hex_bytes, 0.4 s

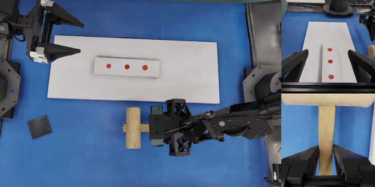R 88 612 20, -41 91 0, -3 -2 100, 18. L -148 474 245, 98 17 -7, -7 -3 -100, 65. Camera 666, 4 98 20, 100 -4 0

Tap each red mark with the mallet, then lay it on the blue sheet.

7C980086F800800800FFF800800800800800800000
